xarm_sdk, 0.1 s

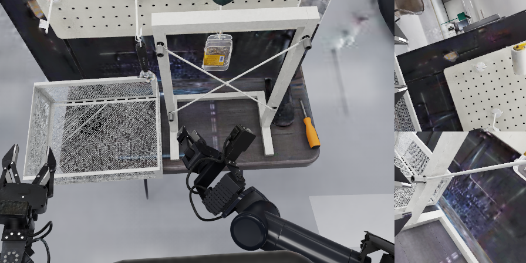R 477 12 139, 84 35 -42, -5 -72 -69, 30. L 390 327 280, 100 2 -1, 1 -94 -34, 54. Camera 137 0 925, 41 -1 -91, -3 -100 0
right.set_servo_cartesian([476.9, 11.6, 139.0, -121.4, -35.8, -47.9])
right.set_gripper_position(242)
left.set_servo_cartesian([390.0, 327.0, 279.7, -91.1, -69.9, -88.0])
left.set_gripper_position(429)

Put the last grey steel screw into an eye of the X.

right.set_servo_cartesian([474.7, -21.2, 131.1, -129.3, -41.7, -44.9])
right.set_gripper_position(246)
left.set_servo_cartesian([389.8, 327.0, 279.6, -91.2, -69.9, -87.9])
left.set_gripper_position(438)
